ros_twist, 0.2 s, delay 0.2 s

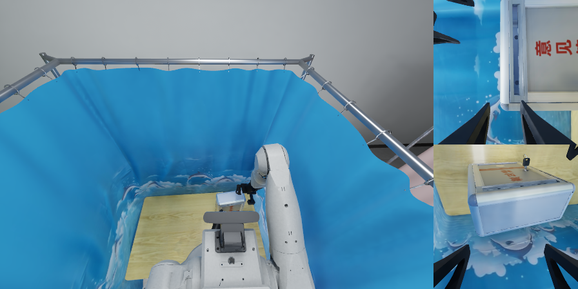R 514 -161 370, 19 32 -93, -15 95 29, 89. L 408 -13 277, 94 -35 0, 0 0 -100, 37. Camera -42 67 1440, 69 -4 -72, -2 -100 3

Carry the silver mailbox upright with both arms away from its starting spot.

right_twist: {linear: {x: -0.002, y: -0.015, z: -0.120}, angular: {x: -0.02, y: 0.03, z: 0.02}}
right_gripper: {position: 0.089}
left_twist: {linear: {x: 0.061, y: -0.039, z: 0.003}, angular: {x: -0.02, y: -0.01, z: 0.14}}
left_gripper: {position: 0.036}
